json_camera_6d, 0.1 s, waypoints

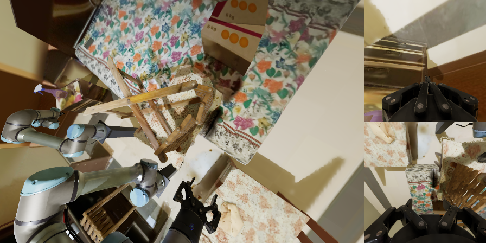R 80 237 427, 48 -32 82, -80 -55 25, 87. L -1497 -101 1473, -5 -39 92, -84 52 17, 0. Camera 1458, -27 -10 -96
{"right": {"position": [0.080, 0.237, 0.427], "rotation": [-0.376, 0.768, 0.518, -0.795, -0.554, 0.246], "gripper": 0.087}, "left": {"position": [-1.497, -0.101, 1.473], "rotation": [0.541, 0.764, 0.351, -0.839, 0.516, 0.171], "gripper": 0.000}}

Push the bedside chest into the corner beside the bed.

{"right": {"position": [0.080, 0.237, 0.427], "rotation": [-0.376, 0.768, 0.518, -0.795, -0.554, 0.246], "gripper": 0.087}, "left": {"position": [-1.485, -0.090, 1.474], "rotation": [0.542, 0.762, 0.355, -0.839, 0.516, 0.172], "gripper": 0.000}}
